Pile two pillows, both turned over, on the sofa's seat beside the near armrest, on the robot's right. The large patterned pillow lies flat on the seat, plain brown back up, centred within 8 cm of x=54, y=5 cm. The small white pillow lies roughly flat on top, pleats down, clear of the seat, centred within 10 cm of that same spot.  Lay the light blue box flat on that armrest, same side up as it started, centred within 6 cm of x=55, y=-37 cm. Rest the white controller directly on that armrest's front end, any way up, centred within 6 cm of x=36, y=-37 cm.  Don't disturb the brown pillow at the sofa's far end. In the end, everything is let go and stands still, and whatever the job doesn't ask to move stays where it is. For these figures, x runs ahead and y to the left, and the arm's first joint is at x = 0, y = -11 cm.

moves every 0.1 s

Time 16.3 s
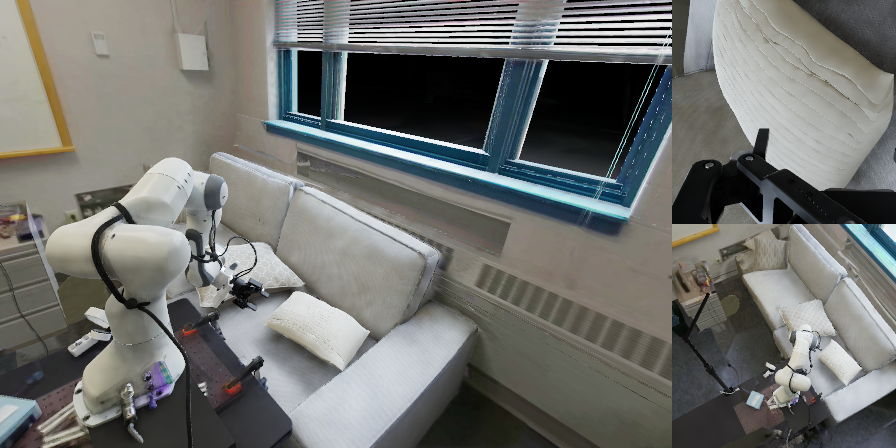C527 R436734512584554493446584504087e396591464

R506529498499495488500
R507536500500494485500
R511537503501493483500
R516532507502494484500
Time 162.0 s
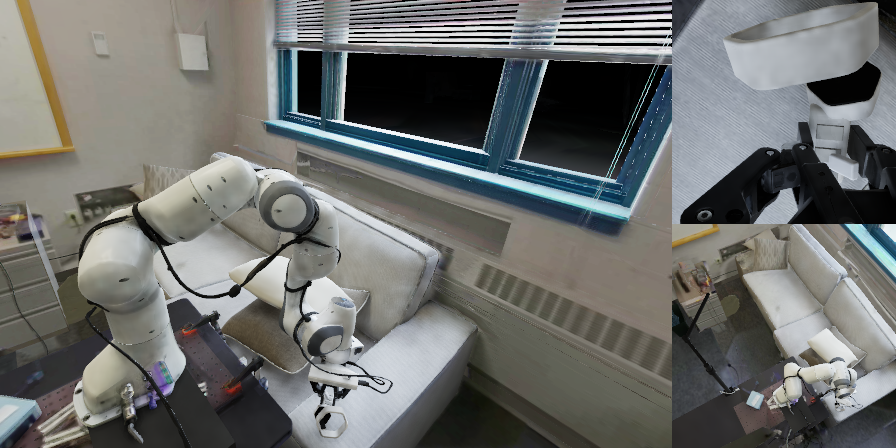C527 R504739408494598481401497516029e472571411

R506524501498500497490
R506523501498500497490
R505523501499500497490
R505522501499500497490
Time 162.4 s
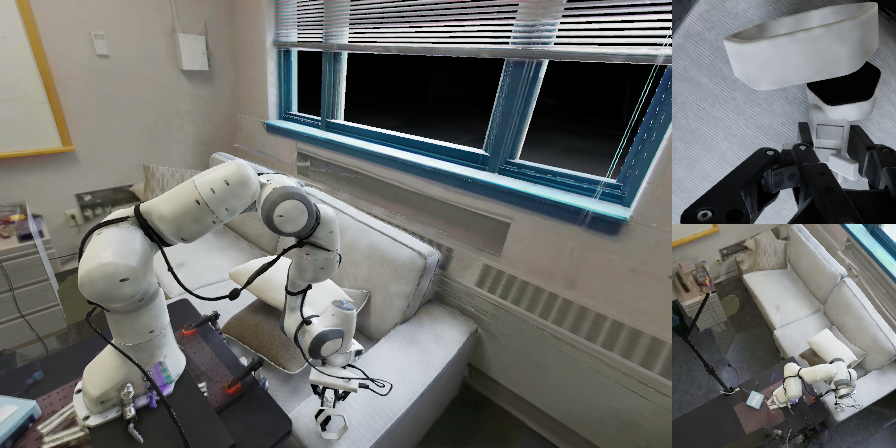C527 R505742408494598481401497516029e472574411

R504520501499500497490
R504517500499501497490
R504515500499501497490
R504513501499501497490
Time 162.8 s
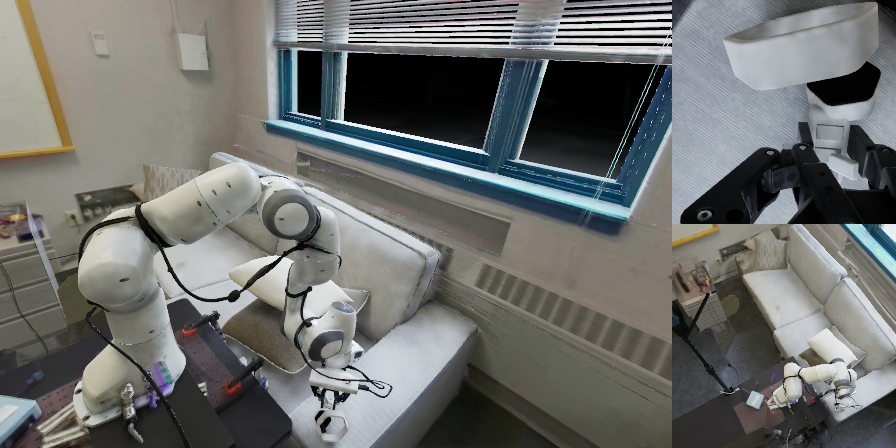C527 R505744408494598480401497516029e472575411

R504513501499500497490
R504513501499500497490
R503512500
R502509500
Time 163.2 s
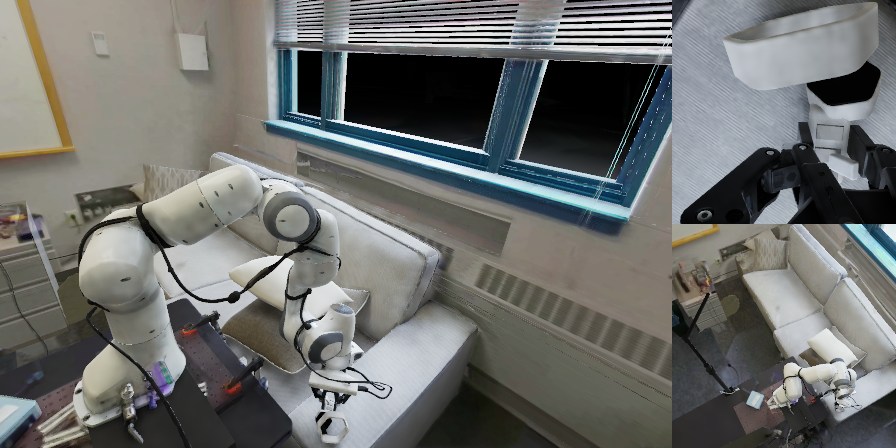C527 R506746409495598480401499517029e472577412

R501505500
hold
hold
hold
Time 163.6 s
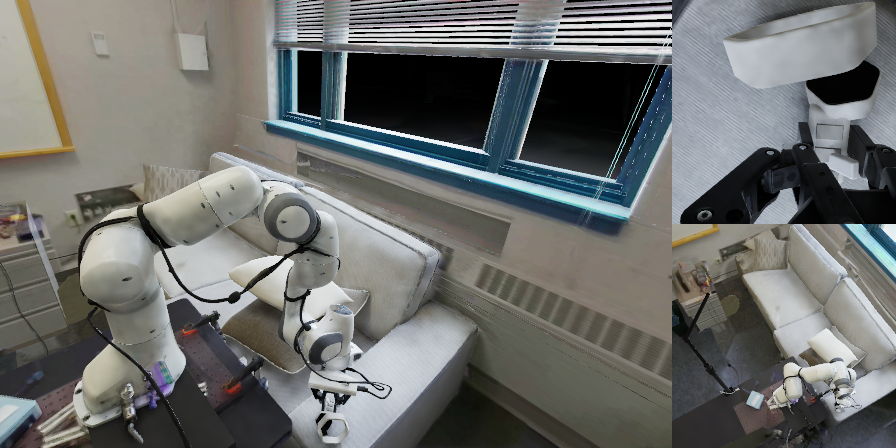C527 R506747409496598479401500516029e472578413

hold
R500500500500500500540
R500500500500500500540
R500500500500501500540
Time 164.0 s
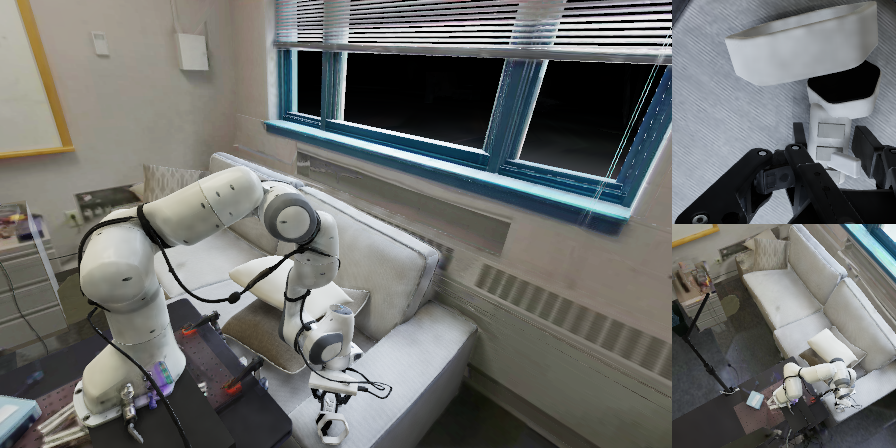C527 R506747409497598479401500516042e472579413

R500500500500500500540
R499500499500500500540
R499499499500500500531
R499499500500500500521
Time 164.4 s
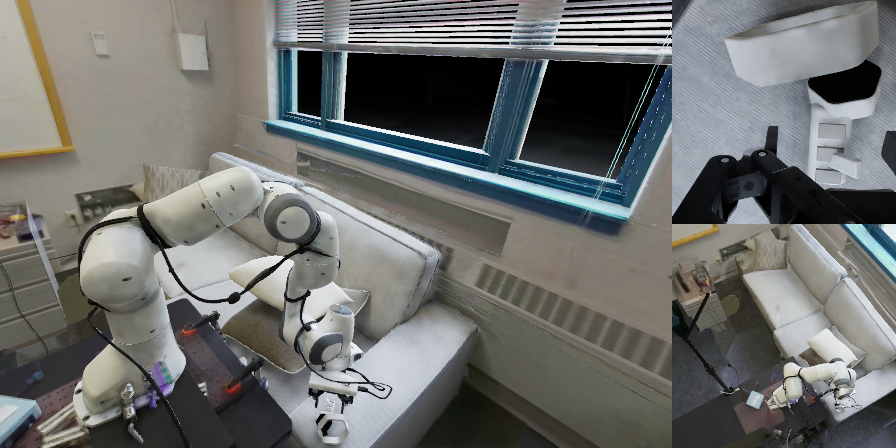C527 R506747409497598479401500517078e472579413

R499499500500500501513
hold
hold
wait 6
R500475505
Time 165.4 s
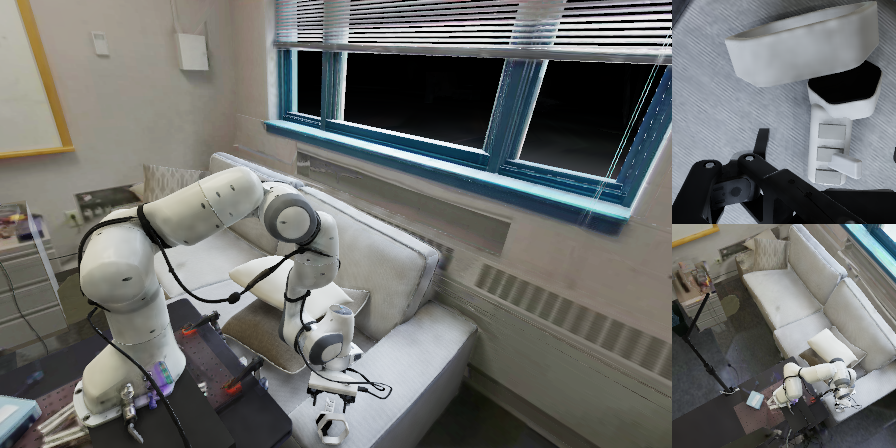C527 R506747409497598479401500517086e472578413

R501452510
R503429511
R502413509
R497429504
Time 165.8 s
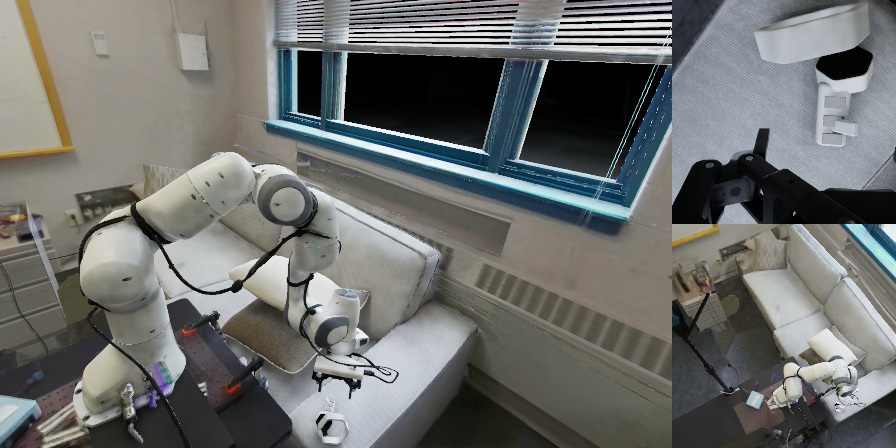C527 R510732412497598479402501517086e469566412

R494428499
R493428496
R489422497
R487415498
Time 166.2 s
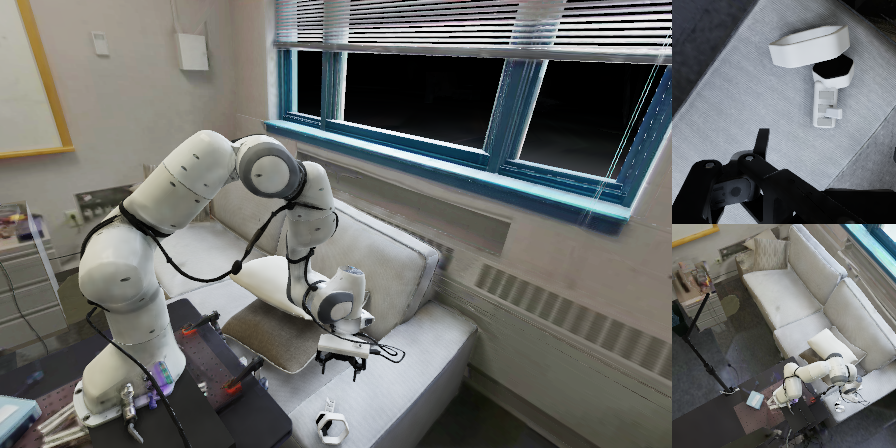C527 R512713412497598478402501518086e462549408

R478412502
R477434503
R471435505
R465438512501496501500
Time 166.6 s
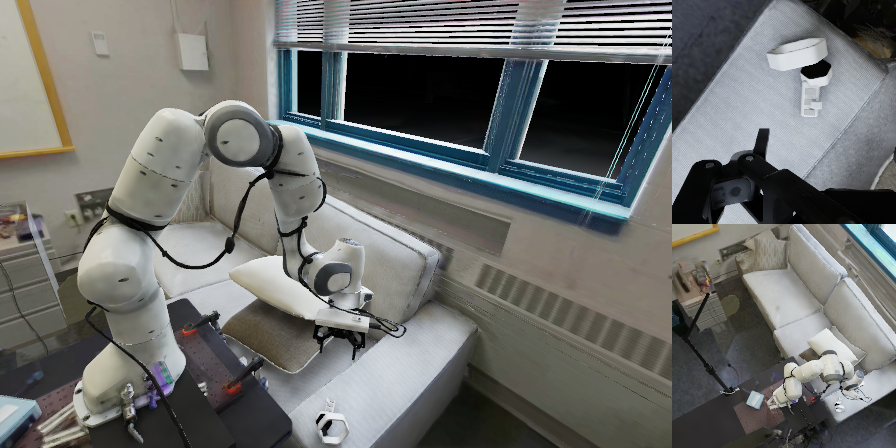C527 R509693413497598478401501517086e451534403

R461435518502494501500
R455434529502491501500
R450435537501489501500
R446439543501486501500
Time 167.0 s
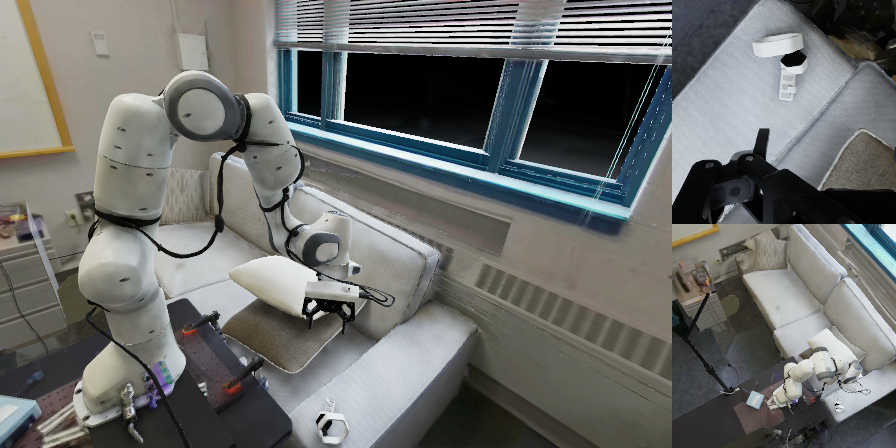C527 R500676422499597478400501508086e436522399

R444442547502485501500
R444445548502484501500
R444447547502484501500
R448457541502485501500
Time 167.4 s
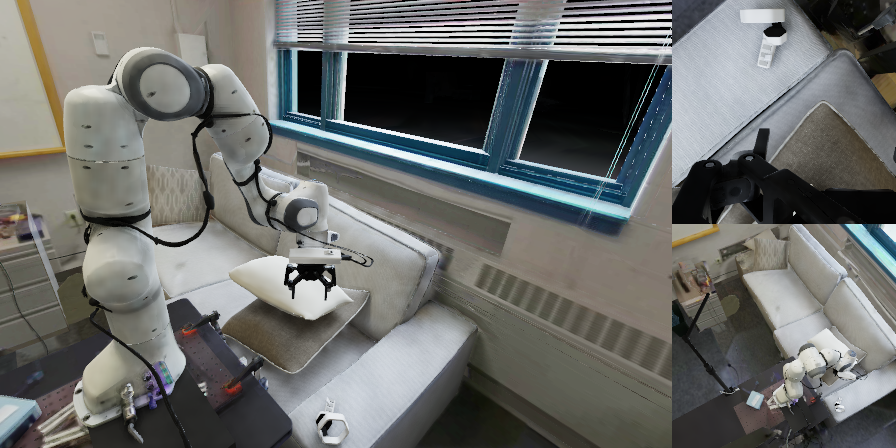C527 R486661437502597478400501492086e420515397

R452467536502485502500
R455475532502486502500
R466485522502489503500
R466490522502489503500
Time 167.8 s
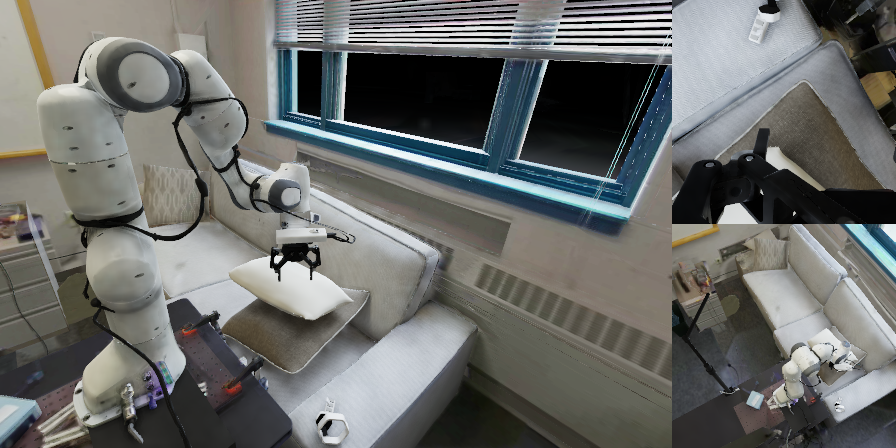C527 R475654446505597478402500479086e411512395

R463493524502487503500
R458493528502485503500
R462494524502488503500
R460493524502487503500
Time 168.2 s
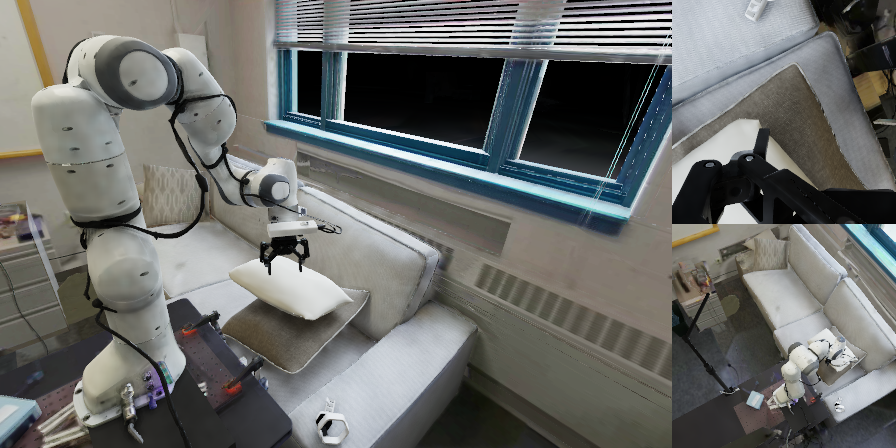C527 R466653453507597479406499466086e408512395

R459492523502486503500
R455492525502484504500
R461492520502487503500
R459492519502487503500
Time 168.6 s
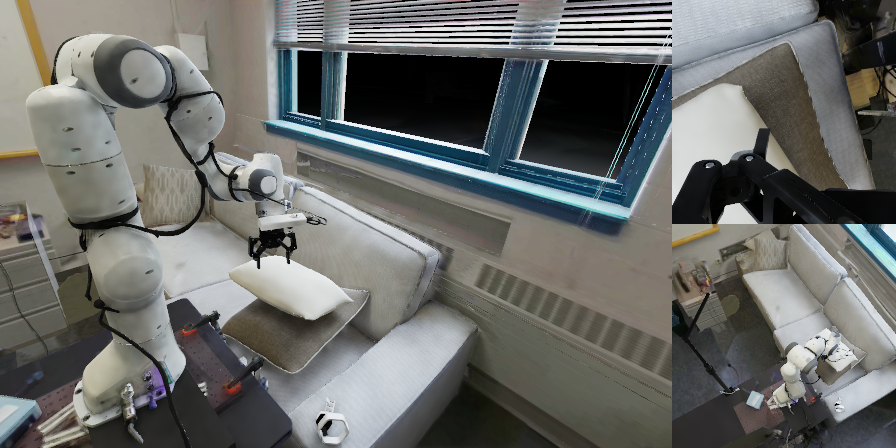C527 R456652460508598480412498453086e404512395

R457492518502486503500
R452492519502485504500
R459493515502487503500
R458492514502487503500
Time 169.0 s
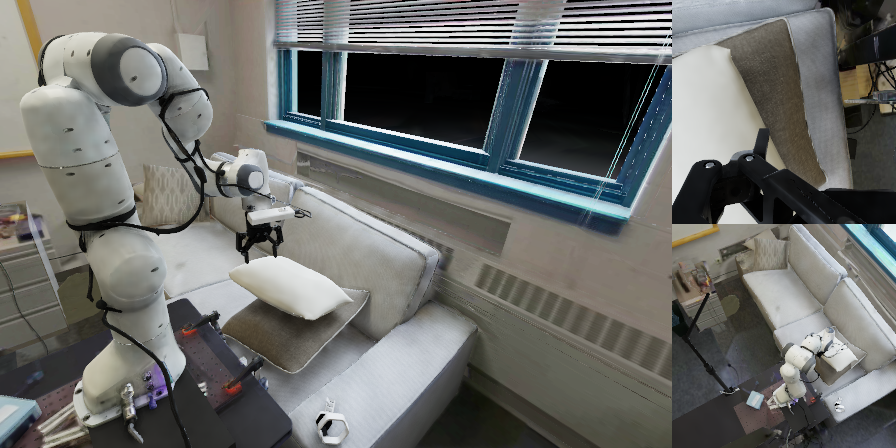C527 R445651466510598481419497441086e401511394

R456492513502486503500
R451492513502484504500
R458493510502487503500
R456492508501487503500
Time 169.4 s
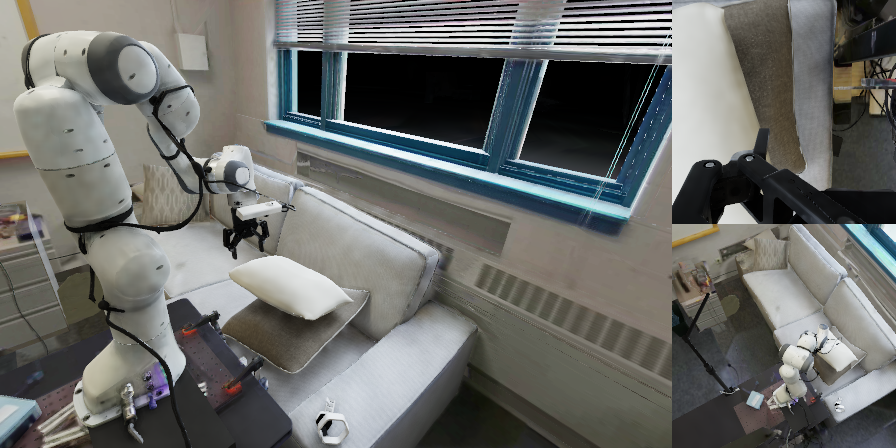C527 R434649470511598483428496431086e398511393

R454492507501486503500
R449492508501484503500
R457493506502487503500
R456492503502486503500
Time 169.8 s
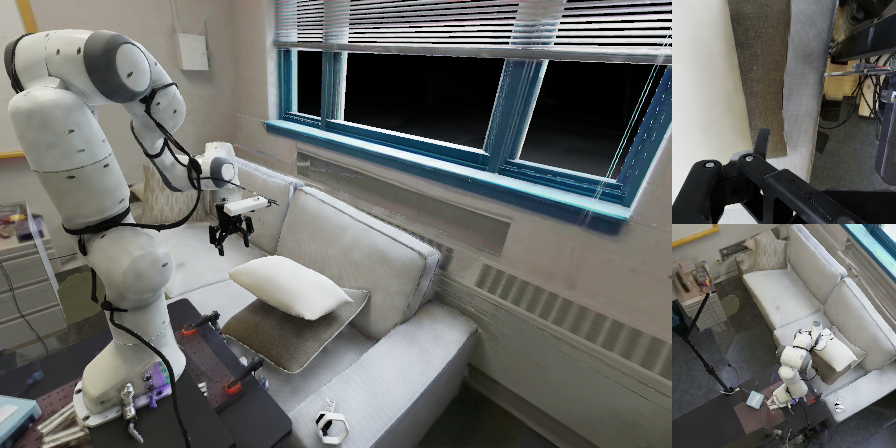C527 R422648473512598485439495421086e395511392

R455492501501485503500
R450492501501483504500
R457492500501487503500
R456492498501486503500
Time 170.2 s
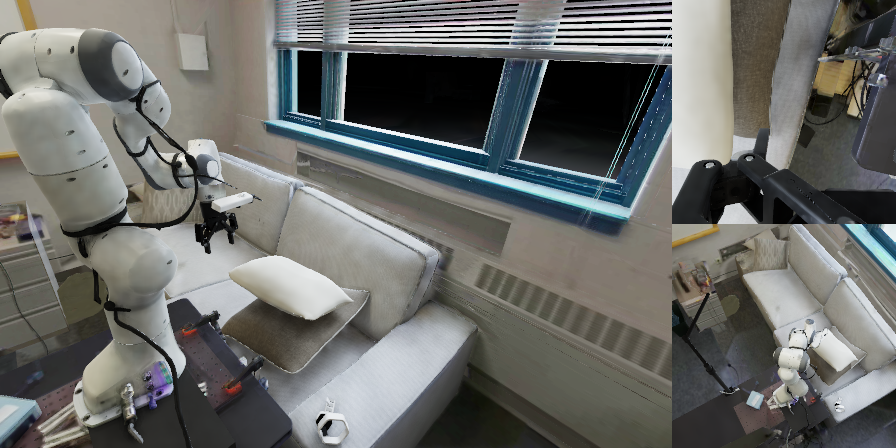C527 R410647474513598486451494413086e392511389

R455492496501485503500
R450492495501484504500
R458493495501487503500
R458493492501487503500
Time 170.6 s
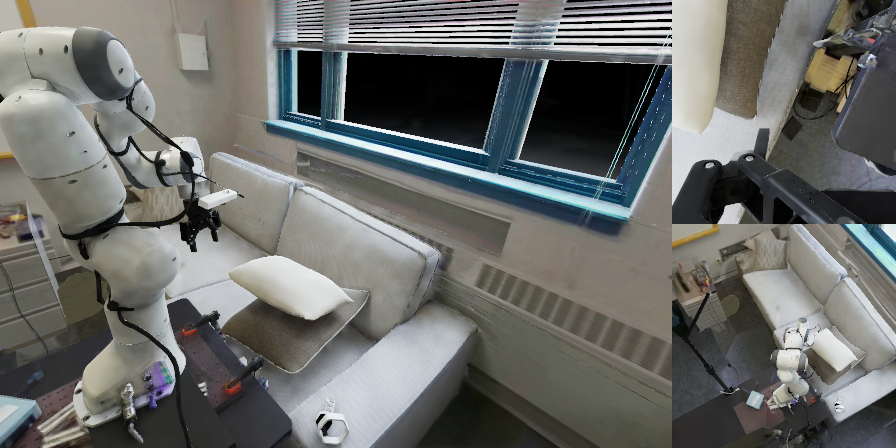C527 R398646474514598488464493407086e389511386

R456492490501485503500
R453492489501484504500
R460493490501487503500
R465493490501488503500
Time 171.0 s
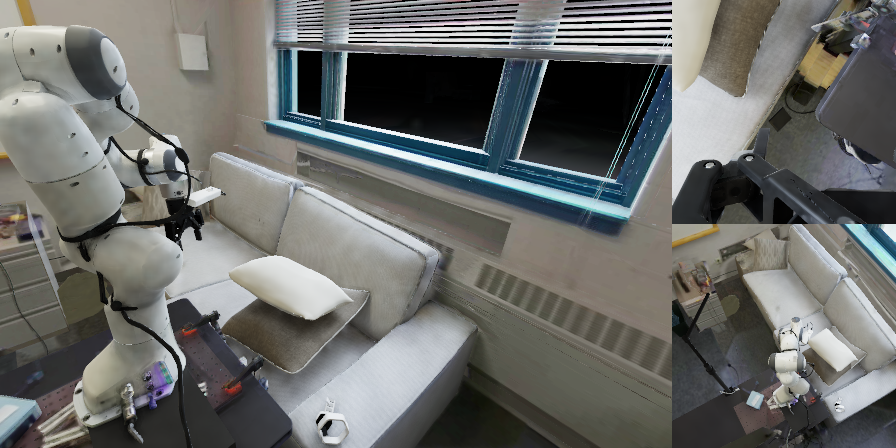C527 R386645472514598489478493403086e387511383

R470494490501490503500
R473495490501491503500
R475495490501492503500
R478495491501493503500
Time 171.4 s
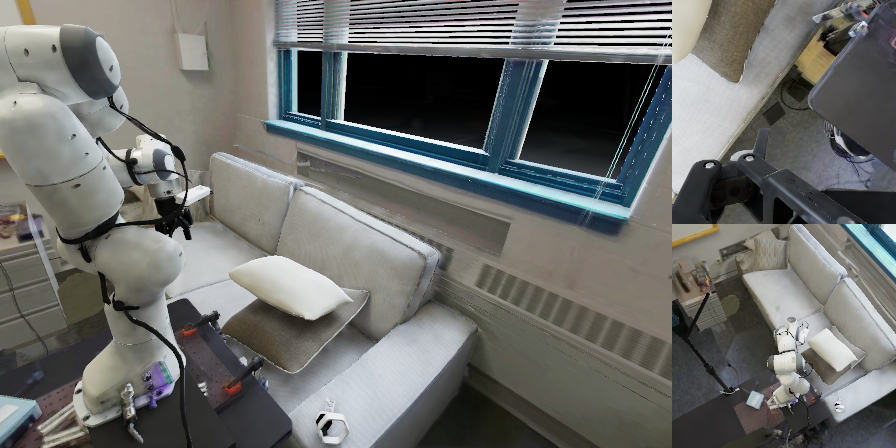C527 R380644470515598490487492401086e386511380

R481495492501494503500
R483496493501495503500
R484496493501495503500
R484496493500496503500
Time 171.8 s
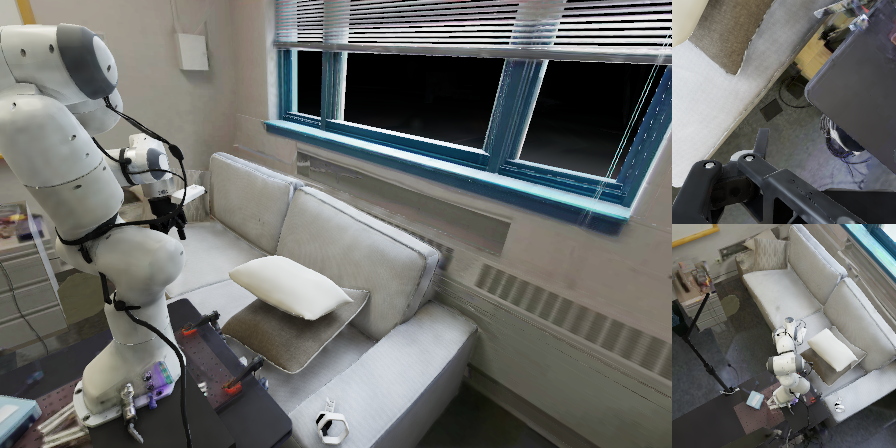C527 R377643470515599491491492401086e386511379

R484496493500496503500
R486496494501497503500
R489496495501498503500
R491496496501498503500
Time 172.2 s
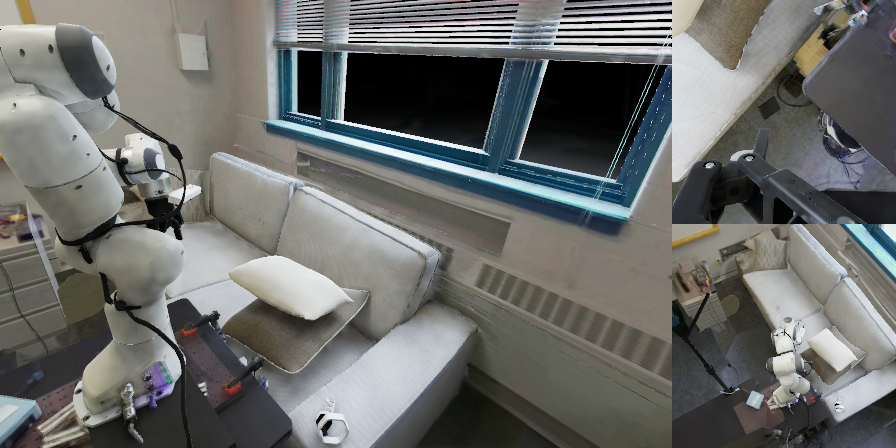C527 R375643469515599491494492401086e385511378

R492497496501499503500
R493497496501499503500
R493497496
R495497496
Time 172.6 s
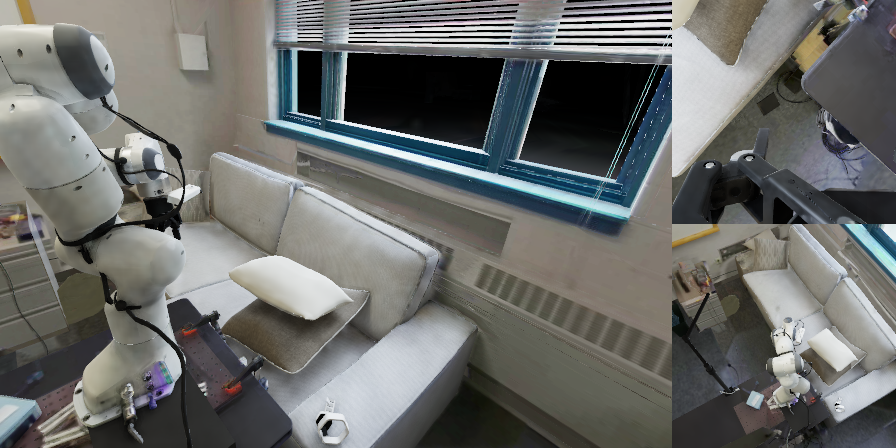C527 R373643468513599492494492400086e385512377

R497498497
hold
hold
hold
